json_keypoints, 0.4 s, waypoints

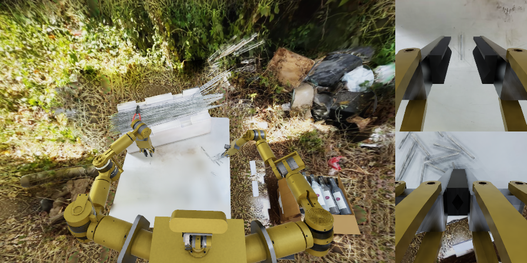R 598 -156 21, 11 32 -94, 95 -33 0, 0. L 558 369 78, 0 0 -100, -1 -100 0, 25. Camera -131 -9 1462, 54 3 -84, 3 -100 -1
{"right": {"points": [584.5, -195.3, 133.7, 588.5, -153.1, 21.0, 607.4, -159.6, 21.0]}, "left": {"points": [558.0, 368.5, 198.2, 557.5, 346.3, 78.1, 558.1, 391.8, 78.3]}}

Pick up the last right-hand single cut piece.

{"right": {"points": [584.6, -195.9, 131.3, 589.0, -153.7, 18.7, 607.9, -160.2, 18.7]}, "left": {"points": [558.0, 368.5, 198.2, 557.5, 345.8, 78.1, 558.2, 392.3, 78.3]}}
